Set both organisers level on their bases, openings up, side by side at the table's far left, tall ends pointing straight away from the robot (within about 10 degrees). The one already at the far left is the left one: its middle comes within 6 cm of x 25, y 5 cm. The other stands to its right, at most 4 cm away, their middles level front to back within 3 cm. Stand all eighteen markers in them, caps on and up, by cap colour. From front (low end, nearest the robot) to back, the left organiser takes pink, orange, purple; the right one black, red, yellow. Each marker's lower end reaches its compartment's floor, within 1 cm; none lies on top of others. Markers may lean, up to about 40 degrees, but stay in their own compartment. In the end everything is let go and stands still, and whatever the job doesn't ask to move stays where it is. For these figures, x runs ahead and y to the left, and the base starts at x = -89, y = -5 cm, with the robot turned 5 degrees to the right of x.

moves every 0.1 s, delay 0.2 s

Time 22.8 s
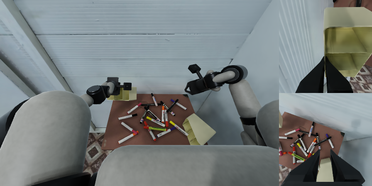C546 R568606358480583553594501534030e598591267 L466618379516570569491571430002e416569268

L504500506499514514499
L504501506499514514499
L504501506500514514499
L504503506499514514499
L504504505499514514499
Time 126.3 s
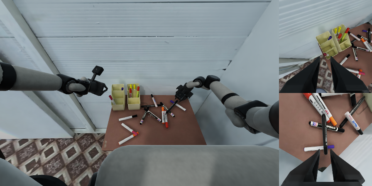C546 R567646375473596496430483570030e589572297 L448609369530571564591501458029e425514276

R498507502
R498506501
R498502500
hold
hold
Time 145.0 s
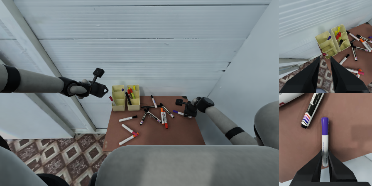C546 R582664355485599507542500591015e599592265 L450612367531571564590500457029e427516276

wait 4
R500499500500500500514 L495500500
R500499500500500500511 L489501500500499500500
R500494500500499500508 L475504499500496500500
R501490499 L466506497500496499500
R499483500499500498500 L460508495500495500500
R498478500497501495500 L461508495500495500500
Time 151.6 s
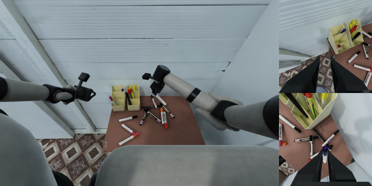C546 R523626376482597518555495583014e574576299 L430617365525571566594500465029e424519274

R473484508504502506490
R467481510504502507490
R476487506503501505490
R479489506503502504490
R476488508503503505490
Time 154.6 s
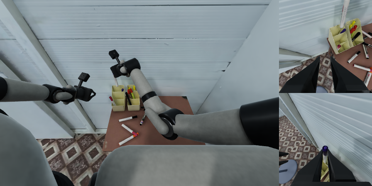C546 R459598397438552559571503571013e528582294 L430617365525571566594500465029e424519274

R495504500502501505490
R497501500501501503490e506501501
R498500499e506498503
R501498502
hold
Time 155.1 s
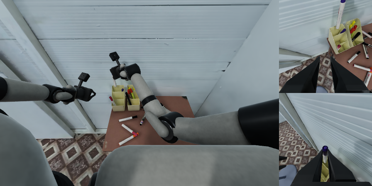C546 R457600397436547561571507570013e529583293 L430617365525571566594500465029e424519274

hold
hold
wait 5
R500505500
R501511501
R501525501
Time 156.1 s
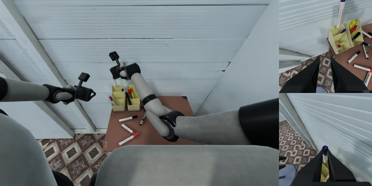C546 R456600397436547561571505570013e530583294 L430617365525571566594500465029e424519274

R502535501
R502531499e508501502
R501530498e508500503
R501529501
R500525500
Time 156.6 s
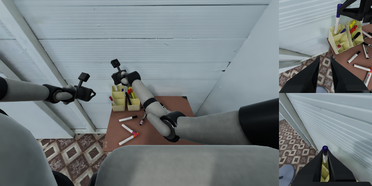C546 R458615397437548561571505570013e531583294 L430617365525571566594500465029e424519274

R499523499
R497521501
R497517500
R497509499
R496498501501500501514e502491506
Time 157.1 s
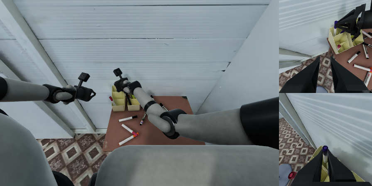C546 R459630397437549560571505570013e531582296 L430617365525571566594500465029e424519274

R496493502501500502511e502492506
R498494502501500501508
R500498500
hold
hold
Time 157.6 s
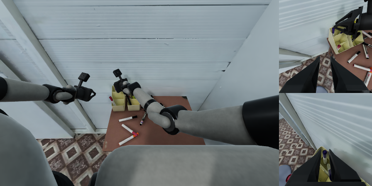C546 R457629398437547562571505570023e531580297 L430617365525571566594500465029e424519274

R502496497
R504493495
R511490491500498498500
R516491486500496496500
R520490483502492494500
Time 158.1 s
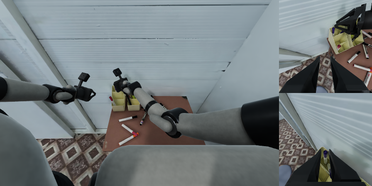C546 R458625396436547561571504571023e535583295 L430617365525571566594500465029e424519274

R520491481502488491500
R522492481503486489500
R523490483504485489500
R524489482505485489500
R525493480504485488500
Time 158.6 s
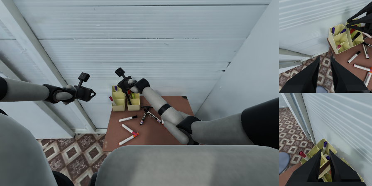C546 R468619387433553551555490583023e551589292 L430617365525571566594500465029e424519274

R527496478504484487508e544487504
R529497479504485488508
R531497479504485488505
R531500477504485488500
R530501477505484488500
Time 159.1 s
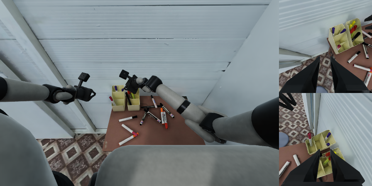C546 R482618375433565536524473593030e573584293 L430617365525571566594500465029e424519274

R531502477505485489500
R521501486503491493500
R520502486502491492500
R522503479503487490500
R518500484503489493500
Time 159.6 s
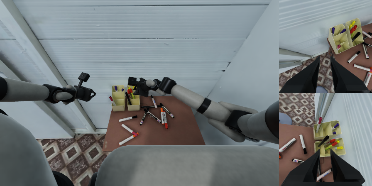C546 R494619366438573527499465594030e588576291 L430617365525571566594500465029e424519274

R523504487503491492500
R526506480504487491500
R520503483503490493500
R523506485502491492500
R524507480503487490500
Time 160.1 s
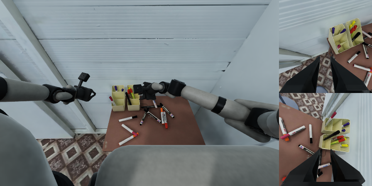C546 R506622359444580521479461589030e598569288 L430617365525571566594500465029e424519274

R516503483502489493500
R523506486503491492500
R525509480504487490500
R520507483502490492500
R521507486502491492500
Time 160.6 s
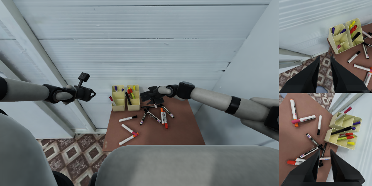C546 R515626351451585516457460581030e604563285 L430617365525571566594500465029e424519274

R523508482504487490500
R517506485502490493500
R519509486502491492500
R523511483504487490500
R527514479504484488500
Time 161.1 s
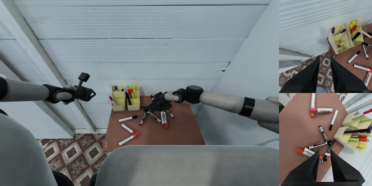C546 R524630345460590514440462571030e609557282 L430617365525571566594500465029e424519274

R527515481504485487500
R524514484504485488500
R522514485504485488500
R521514487504485488500
R521515489504485487500
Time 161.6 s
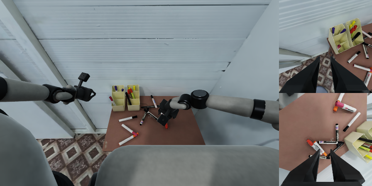C546 R535638335475596513417472547030e611552279 L430617365525571566594500465029e424519274

R519516491504485487500
R516515492504486488500
R509509496502492493500
R505508498502492493500
R505510498504489491500
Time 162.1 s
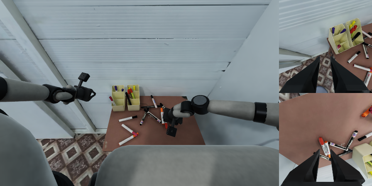C546 R544646330490598515404486525030e611552279 L430617365525571566594500465029e424519274

R504509497503491493500
R503508498501494495500
R503507501501495495500
R502507501501495495500
R500506499501495496500
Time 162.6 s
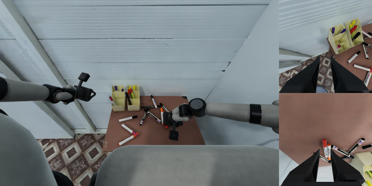C546 R546650331498598519401495512030e610553280 L430617365525571566594500465029e424519274

R501507499501497497500
R501507500500498498500
R501505500
R499503498
R499501498
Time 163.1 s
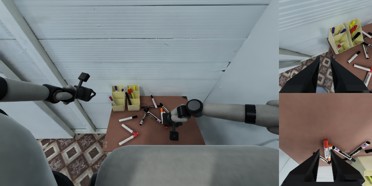C546 R547653331501598520400499507030e609555282 L430617365525571566594500465029e424519274

R499501498
R500501498
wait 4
R499510501
R499520503
R498524502
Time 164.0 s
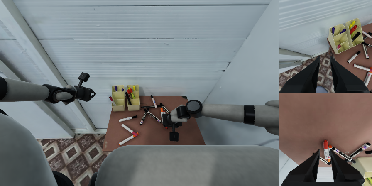C546 R547657331502598520400501507030e607557282 L430617365525571566594500465029e424519274

R496520503
R496511504
R497505503
R497501502501499501470
R499499502501500500470
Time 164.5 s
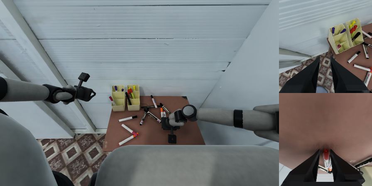C546 R546665332502598519400501506025e605562283 L430617365525571566594500465029e424519274

R499498501500500501482
R498498501500500501482
R499498501500500500482
R499492501500501501490
R499487501
R498480502498504504490
R500475504497506505490
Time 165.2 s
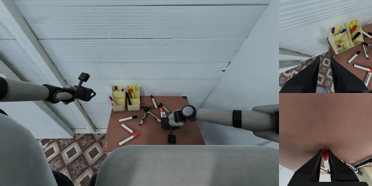C546 R544663331499598518400498507019e605561283 L430617365525571566594500465029e424519274

R501475507496509508490
R498476507494511510490
R495477509494512512490
R492477510494512512490
R490477512493512512490
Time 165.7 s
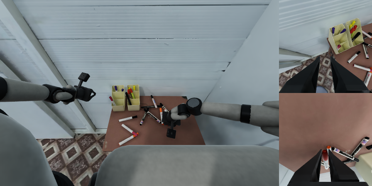C546 R544654333487599510404485524019e608557282 L430617365525571566594500465029e424519274

R489476513493512512490
R489476517494513512490
R488475518493513512490
R487475520493513512490
R487475521493513511490
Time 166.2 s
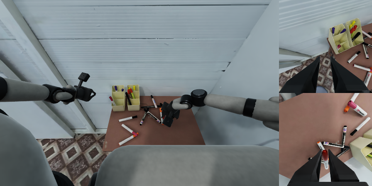C546 R537642340465594501419469550019e608556283 L430617365525571566594500465029e424519274

R483474521493513512490
R483474522493513512490
R484475523493513511490
R482476522492513511490
R480476522492513511490
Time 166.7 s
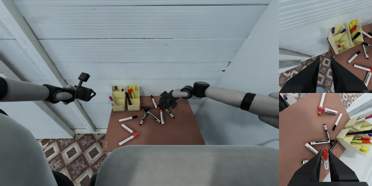C546 R529630350446584500439461569019e607557285 L430617365525571566594500465029e424519274

R481476523492513511490
R481478522492512512490
R481479522492512512490
R481480521492513512490
R480479521492513512490
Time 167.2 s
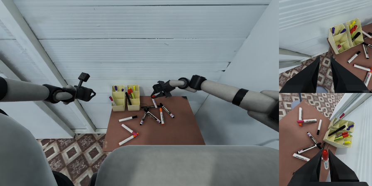C546 R520618362430571504466461586019e603560289 L430617365525571566594500465029e424519274

R481480522492513512490
R481481523492513512490
R482483522492513512490
R482484520492513513490
R483485519492513513490
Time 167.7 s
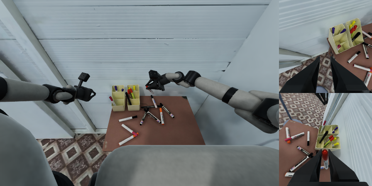C546 R509608374417554513497471596019e597565292 L430617365525571566594500465029e424519274

R485487518492513512490
R486490517492513512490
R487491515493512512490e488517499
R492496509495508507490
R493497506494508507490
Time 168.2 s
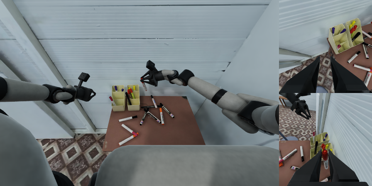C546 R503603382412539526521484596019e592571293 L430617365525571566594500465029e424519274

R493495508494509509490
R492494506496507509490
R493497505495508508490
R495499506494510509490
R495498504495508508490
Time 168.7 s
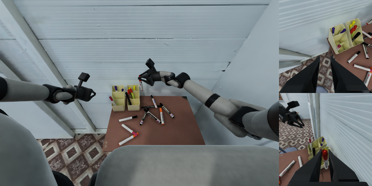C546 R500603386411530535536496593019e588577292 L430617365525571566594500465029e424519274

R494498502495508509490
R496498503494509510490
R496500501495507507490
R497501500497505505490
R498497500499502503490
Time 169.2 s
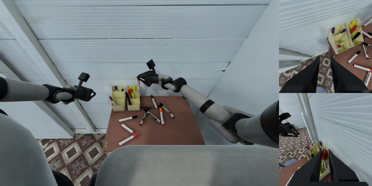C546 R499604388414521546549511587019e585583290 L430617365525571566594500465029e424519274

R499495500
R499494501
R499494501
R499495500
R499496500
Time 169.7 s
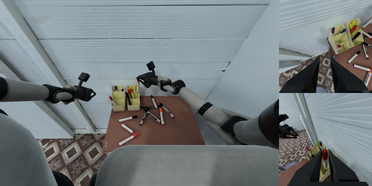C546 R498605388414520548550513585019e584584289 L430617365525571566594500465029e424519274

R499496500
R500497500
R500498500
hold
hold
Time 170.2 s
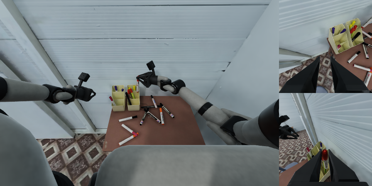C546 R498604388414519548550513585019e583585289 L430617365525571566594500465029e424519274

hold
R498505500498500500490
R497511500497500499490
R496525500496500499490 L501499500499501501500
R498537500497500499490 L502498499498503502500
R498529499 L502499499498503502500
R497529496 L507498500497506504500
R497532498 L512501497494509506500
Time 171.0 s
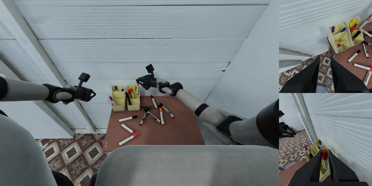C546 R498614389415522548551516584019e580586290 L430617365525572565593501464029e424518274

R498529498 L512499498495508504500
R499530496 L519501498495510506500
R500526499 L525506494492513509500
R499520499 L534509494492514509500
R498514497 L538508495493513508500
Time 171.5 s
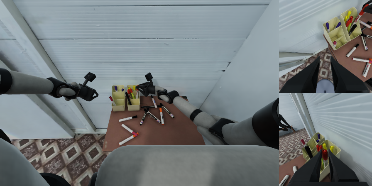C546 R497627389415521547551515585019e575589289 L436619362525581553586507449029e427516277

R498507498 L533509493494510506500
R499503499500499500514 L531510494494509506500
R500503498499499500508 L530512494495509507500
R500503498499500500506 L534513493495510507500e510506514
R502500498 L537514492494511506500e510508515
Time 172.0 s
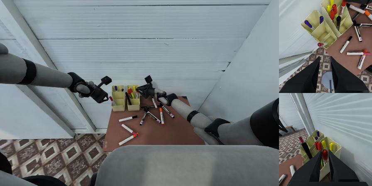C546 R497630389414521547550516585027e573590289 L452625360523589539574509434029e433516284

R503497497 L535515493494510506500
R503495496 L535518491494509507500
R505500498 L523510495497506504500
R510499497498501498500 L523510496497507504500
R515492496498502497500 L524514495495508506500
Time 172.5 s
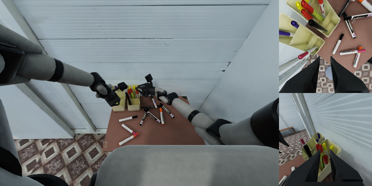C546 R498627388414520547550517585026e576589288 L470632356519595525561509421029e441520293

R520488497499503497500 L534518493494510506500
R527490496498504495500 L536518493494511506500
R534492495496506494500 L530518494494510507500
R536492496496506494500e527494487 L527517494494510506500
R537494494496506493500 L525517494494510506500
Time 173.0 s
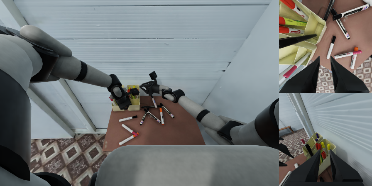C546 R509620387418527551556517581026e586587285 L483641354510598514547508412029e451526300

R538496492496507492500 L520517494494510506500e520517511
R539500490495507491500 L518518494493510506500e519517510
R525503494496505494500 L512511495495505503500
R525504491496505493500 L509510497497504502500
R529504484494506490500 L506511498497505503500
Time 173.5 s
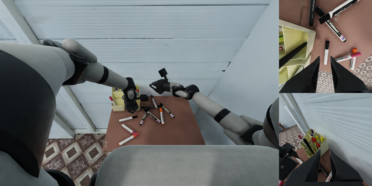C546 R524617384428539558566514574026e598582279 L491648352503600505534503406029e460532305

R533503482494505489500 L505513497496506504500
R534507479494505488500 L505512495496504503500
R532506476494505487500 L502509497498502502500
R527506475494504488500 L500506498
R517505486496502493500 L499504497
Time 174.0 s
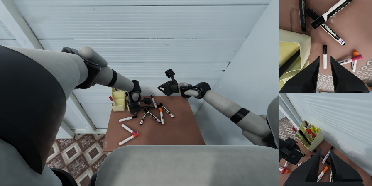C546 R537617374441556558574508567026e607575275 L493653352500600501528501404029e465536307

R514505487496502494500 L499501498
R514504485496502494500 L498500499
R513502484497501494500
R513504487497502494500 L498500499
R510503489497501495500
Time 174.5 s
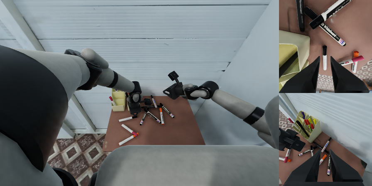C546 R543618369448564557576504565026e612571272 L493654352499600501528501404029e465537307

R507502492498501496500
R507502493498501496500e503499496
R506501493498501497500
R506502492499500497500
R507504491498500497500
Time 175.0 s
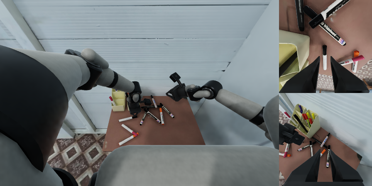C546 R546617365452568556577502564026e614568270 L493654352499600501528501404029e465537307

R507503493498501497500
R504502496
R502501498
R502502498
R502501498
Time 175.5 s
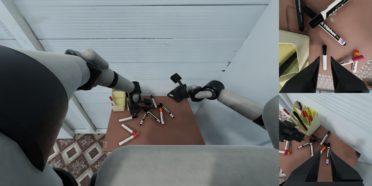C546 R547618363454570555577501564026e615567269 L493654351499600500528501404029e465537307

R502501498
R502501499
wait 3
L501509501
L500518502
L502522499
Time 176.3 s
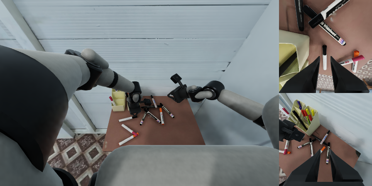C546 R547618363455571555577500563026e615567269 L492655352498600501528501404029e466539307

L504521498
L505513499
L504507499
L503502501500500499471
L502499502500500499471
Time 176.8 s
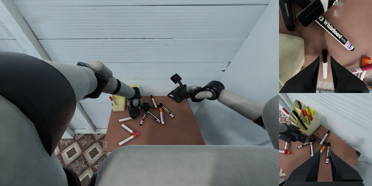C546 R547618363455571555577500563026e615567269 L492664351498600500528501404029e468545307

L503498501500500499485
L503498501500500499488
L503499501500500499488
L502498501500500499488
L502493501
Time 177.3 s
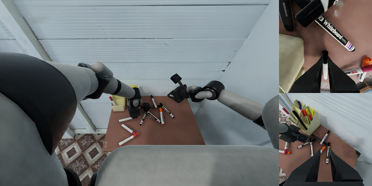C546 R547618363455571555577500563026e615567269 L492664352498600500528500404013e468545307

L502487501501500498490
L502479501503499495490
L499473504505496492490
L497472509508494489490
L496472511510494487490
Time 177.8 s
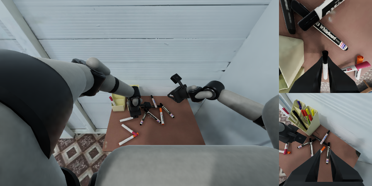C546 R547618363455571555577500563026e615567269 L494657351508600503529500404013e461540305

L497472510510493485490
L498472510510493484490e464488485
L498470513511493485490e466490484
L497471513511493485490
L498472513510493485490
